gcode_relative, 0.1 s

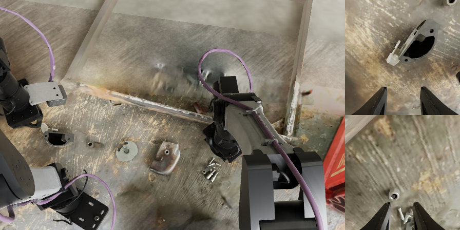R 302 -41 33, -1 -5 -100, -38 -92 5, 22. L 116 391 127, -2 -1 -100, -54 -84 2, 32. Camera 23 -50 796, 36 21 -91, 49 -87 0

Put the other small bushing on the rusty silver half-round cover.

T1 G91 G1 X-0.2 Y0.3 Z0.1 A0.1 B0.2 C-0.1 S22.1
T2 G91 G1 X0.0 Y0.0 Z0.0 A0.0 B0.0 C0.0 S32.4
